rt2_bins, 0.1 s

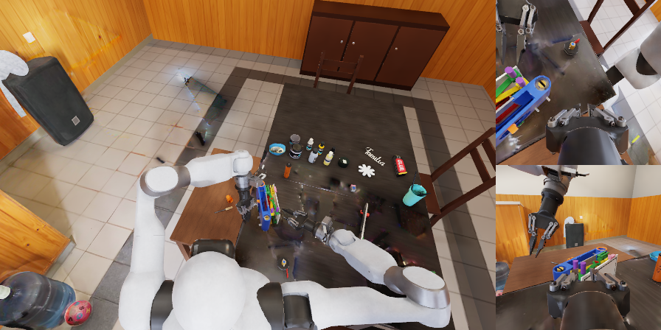R 438 -243 139, 61 76 -25, 78 -63 0, 25. L 383 -77 141, -48 -9 -87, -71 62 32, 17. Camera -119 -62 1162, 63 -1 -77, 1 -100 2

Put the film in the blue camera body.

0 127 127 128 128 128 128 183 128 128 128 128 128 128 205
